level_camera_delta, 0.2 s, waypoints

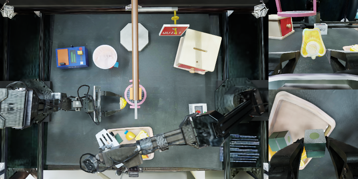R -86 791 -194, -5 100 -4, -56 0 83, 37. L -65 786 -28, 99 12 1, 0 1 -100, 48. Camera 861, 0 100 4, 100 0 0

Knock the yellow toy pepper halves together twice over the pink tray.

R502510500500500500463 L500500500500500500457
